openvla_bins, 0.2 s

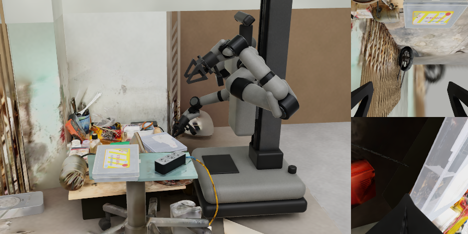R -13 114 2388, -57 82 -6, -45 -37 -81, 0. L 51 -154 1614, -77 61 16, 8 35 -93, 89. Camera 946, 0 -94 -34

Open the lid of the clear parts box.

126 137 130 127 128 128 0 128 128 128 128 128 128 253
